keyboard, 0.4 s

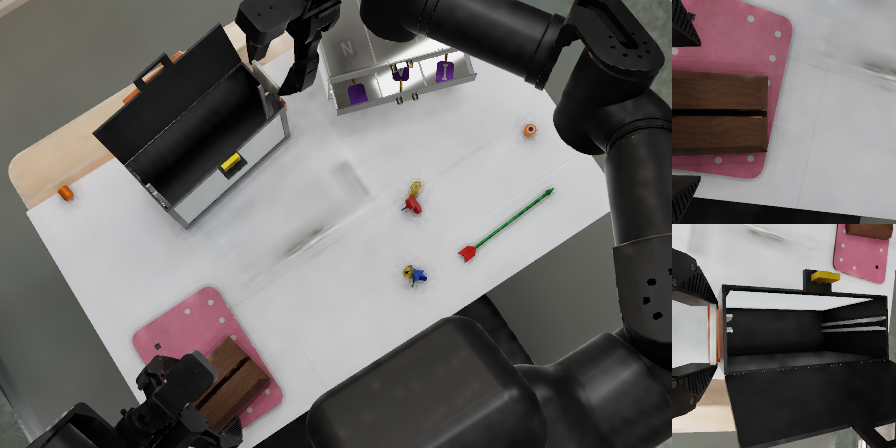R -89 1177 407, -33 90 -29, -66 0 75, 56. L -182 1283 -38, 21 95 23, 72 0 -70, 108. Camera 1338, 0 99 16, 100 0 0

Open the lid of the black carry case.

R> a1 r1 s3 x40 L> x1
